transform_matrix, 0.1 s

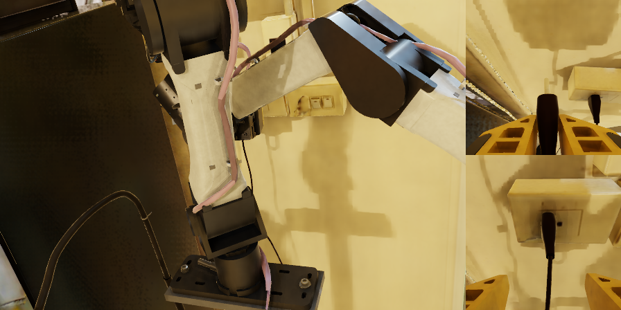R 324 312 1380, 96 3 -27, 4 -100 2, 55. L 334 390 1504, 78 6 -62, 9 -100 1, 15. Camera -403 -8 1687, 81 39 -44, 34 -92 -18
right matrix: 0.269 0.039 0.962 0.324 0.029 -0.999 0.032 0.312 0.963 0.019 -0.269 1.380; gripper: 0.055
left matrix: 0.618 0.085 0.781 0.334 0.058 -0.996 0.063 0.390 0.784 0.006 -0.621 1.504; gripper: 0.015

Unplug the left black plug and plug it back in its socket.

right matrix: 0.273 0.054 0.960 0.347 0.021 -0.999 0.050 0.312 0.962 0.006 -0.274 1.376; gripper: 0.054
left gripper: 0.000
